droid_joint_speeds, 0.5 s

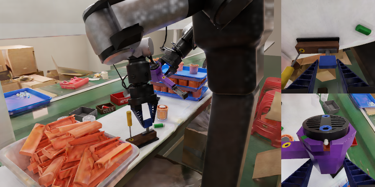R joints -57 -82 79 -132 -32 26 -71, 350 -107 172, 42 60 -68, 90 -32 28, 68. L joints -49 62 -65 -121 71 88 35, 190 213 80, -22 7 -97, -27 -96 -1, 49. Camera -192 761 439, 57 -75 -34, -80 -60 -1

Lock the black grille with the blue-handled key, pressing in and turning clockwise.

[0.00, 0.00, 0.00, 0.00, 0.00, 0.00, 0.00, 0.74, 0.00, 0.00, 0.00, 0.00, 0.00, 0.00, 0.00, 1.00]
